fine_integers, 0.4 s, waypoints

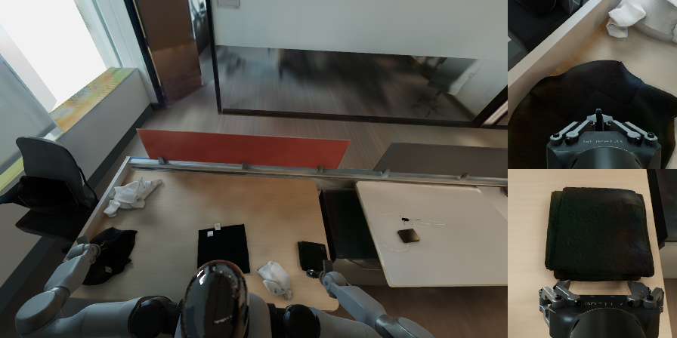R 309 -450 13, 42 0 -91, 0 -100 0, 91. L 366 800 68, 45 31 -84, 57 -82 1, 10. Camera -79 -62 1328, 66 0 -75, 4 -100 3
30936,-45028,1267,-30647,25,-6810,9125,36612,79971,6754,-27338,-8578,-8085,966

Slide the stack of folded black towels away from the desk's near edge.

30918,-45047,1248,-30648,22,-6820,8988,35986,79840,6357,-27383,-8580,-7867,0
